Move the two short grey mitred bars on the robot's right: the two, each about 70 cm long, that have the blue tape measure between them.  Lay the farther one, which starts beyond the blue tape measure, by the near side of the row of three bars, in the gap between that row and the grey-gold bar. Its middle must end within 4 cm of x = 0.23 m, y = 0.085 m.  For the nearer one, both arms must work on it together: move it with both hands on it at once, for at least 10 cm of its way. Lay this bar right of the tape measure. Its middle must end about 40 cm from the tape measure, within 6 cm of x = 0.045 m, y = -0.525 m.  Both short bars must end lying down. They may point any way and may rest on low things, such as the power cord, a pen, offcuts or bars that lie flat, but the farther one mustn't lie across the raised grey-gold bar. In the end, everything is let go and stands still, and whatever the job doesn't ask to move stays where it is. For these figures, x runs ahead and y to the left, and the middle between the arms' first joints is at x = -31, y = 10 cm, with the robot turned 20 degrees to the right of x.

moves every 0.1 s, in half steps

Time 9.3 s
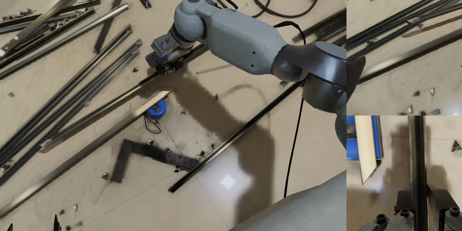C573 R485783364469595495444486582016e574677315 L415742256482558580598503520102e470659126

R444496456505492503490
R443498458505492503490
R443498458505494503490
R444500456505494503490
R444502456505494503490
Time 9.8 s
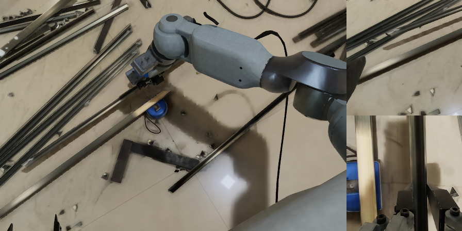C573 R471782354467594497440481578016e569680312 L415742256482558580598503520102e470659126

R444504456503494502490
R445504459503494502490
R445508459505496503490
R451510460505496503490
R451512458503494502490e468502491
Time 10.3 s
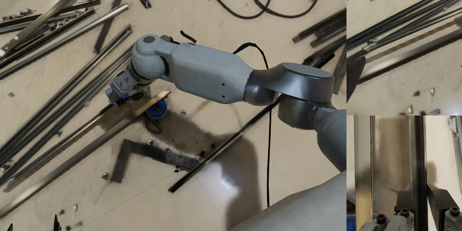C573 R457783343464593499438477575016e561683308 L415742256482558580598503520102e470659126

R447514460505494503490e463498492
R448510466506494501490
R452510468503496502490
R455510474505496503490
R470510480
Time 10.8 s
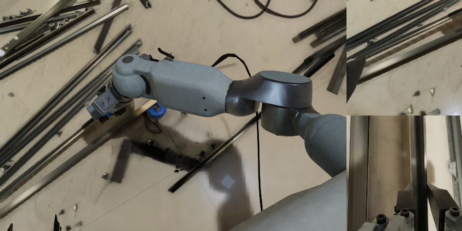C573 R443786334461592500436472571016e552683305 L415742256482558580598503520102e470659126

R485522487
R494530494
R501530498
R501524498e485492503
R501514498e491490508
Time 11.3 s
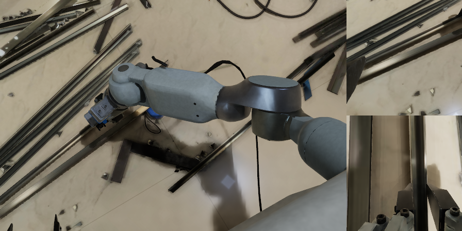C573 R441792332461592500436473572016e548683303 L415742256482558580598503520102e470659126

R501510505
R499510506
R500512504
R501508503
R501508503
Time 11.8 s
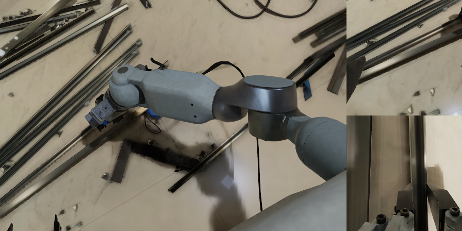C573 R441794332461592501436472571016e546683303 L415742256482558580598503520102e470659126

R501508503
R501506503
hold
hold
hold
hold
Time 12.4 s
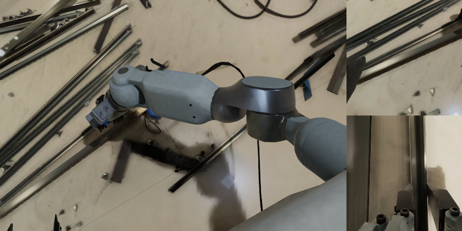C573 R442796332461592501436472571016e545683302 L415742256482558580598503520102e470659126

R499498502500500500516
R499498502500500500516
R499498502500500500513
hold
hold
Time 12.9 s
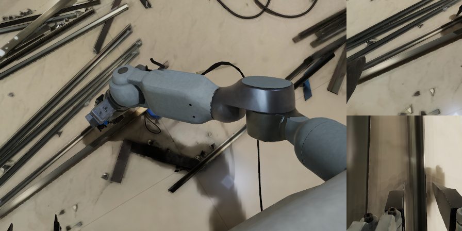C573 R441795333461592501435472571030e546683302 L415742256482558580598503520102e470659126

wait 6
R504490500 L523508504500504500500
R507478500 L547518511497510501500
R514472499 L565524515496514500500
R516470496501500498500 L569522517497514501500
R519470495 L571522518497514501500
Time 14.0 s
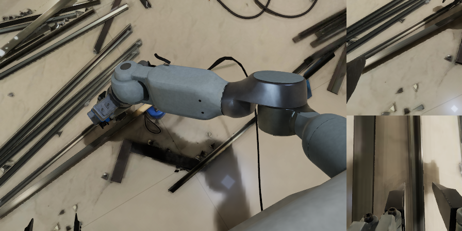C573 R445789333462593501436473572030e551682305 L428747259488560579599505511102e469659126

R508482493 L544514512498510499500
R516486496501500498500 L543514513498510499500
R528480495501500494500e529490521 L556522516497514501500
R532474497e535486527 L571528518497516498500
R516480500 L541516510498508499500
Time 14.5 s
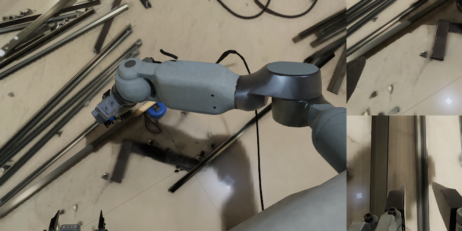C573 R450784333465594502435474572030e558681309 L441752262497562579600505500102e468661127

R524482498502500497500 L541516510497510501490
R540480495502500492500 L557522514496514502490
R547476499504500493500 L571526518496518500492
R525484501 L542516511498510499500
R536486498503500495505 L540518511498510499489
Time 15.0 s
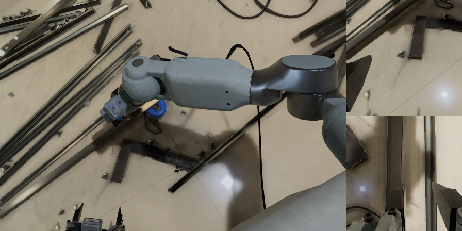C573 R457780332469595503435476572030e565680312 L453756265504563577599505490091e466664129

R558484496503500490505 L555526513496516500490
R570482499503500490500 L567528516496518500493
R566482497503500490500 L560526516495518501488
R569486496503500490500 L555524513496516500489
R571488497505500491500e556500495 L552522514497516501493
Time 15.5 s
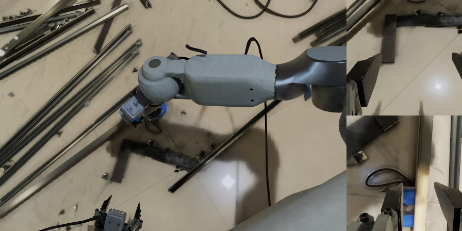C573 R476776332479597507434481572035e578677315 L468763268516567573596505474072e463669134

R545494498e536508489 L531516506497510501500
R543498490500502496500 L528512507498508499491
R560496493501502494500 L533516507497512501491
R577498498503502490500 L542520511496514500494
R548500493501500494500 L524514507497508501500
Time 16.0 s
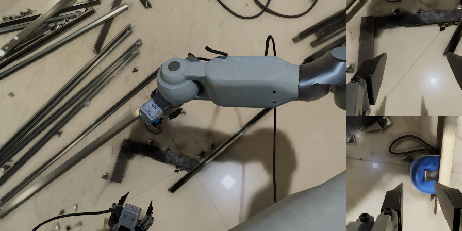C573 R489775332484598509434483573035e587676315 L476767270522569569594505466063e461673137

R545500494501500494505e533512480 L521512508499508502492
R563502495502500492505e544512475 L530516508497512501492
R577506491501502491500 L536516509496514500494
R547502495 L519510507498508499500
R544500495503500495500 L519510507500506500493
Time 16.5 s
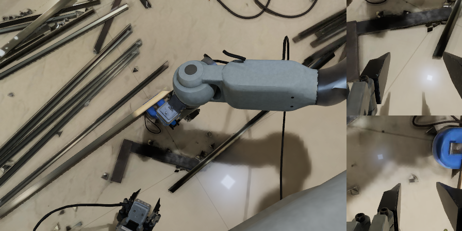C573 R503774331490599510433486573039e597676312 L482770272528570566590505457054e459676141

R563502495502502492500e543506477 L525516505497510501494
R580506493503502490500e552506470 L533516507496512500500
R546506492 L517508507497508501500
R545504494500500496500 L517508507500508500495
R561504498502500492500 L522514506497510501495
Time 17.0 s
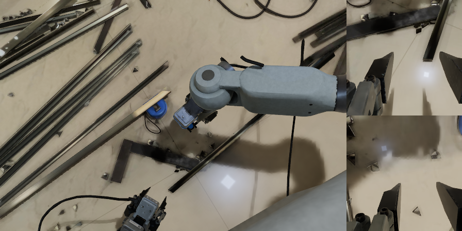C573 R517775331496599512434489574039e605676308 L488773273533572562586504449047e457679145

R580508498503502490500e547498474 L527518506497512501500
R548506493e530508471 L518508508500508500500
R545508489499502495500 L517510507498508499500
R559506497502502492500 L522512506497510501500
R579510499503502490500 L523514508497512501500
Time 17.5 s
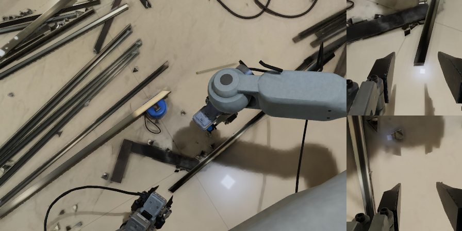C573 R533777331503599514434492575039e614674304 L493776274538573557581503442045e456682150

R549508496e528502475 L516508505498508499500
R547508495501500494500e526506471 L512510507497506501500
R560510493502502492500 L520514505497510501500
R576514496503502490500 L525514509497514501500
R548508497501500494500 L513510505497508501500
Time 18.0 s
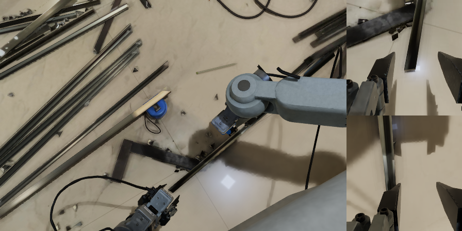C573 R547779330510598515435495576039e621672299 L497779275542575552576502435045e454686155

R543510497501500494500e518502476 L512510507497508501500
R549512498502500492500e521506471 L516514505497512501500
R555516492501502491500 L516512509497512501500
R548512497501502494500 L513510505497510501500
R538510501503502495500 L510508506500508500500
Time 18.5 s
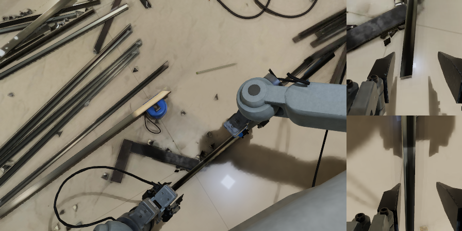C573 R557782330515597517435497576039e625672295 L501782276546576546570501428045e452688160

R530510501 L510508503500506500500
R525510501500500496500e506512478 L508508502497506501500
R523508500501500494500e503516474 L508506502497506501500
R516510496 L506506506500506500500
R515508497501500498500 L507506504
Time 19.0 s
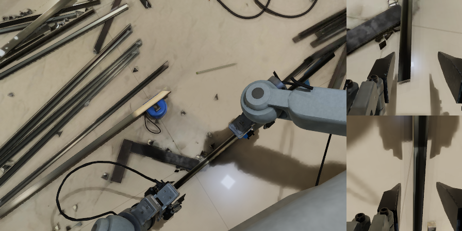C573 R562784330518597517435498576039e626674291 L502784277548576543566500425045e451689163

R518508501500500496500 L505506503498504499500
R521508500e501510482 L508504502497506501500
R512504500e501514478 L502502504
R505504496 L503500502
hold
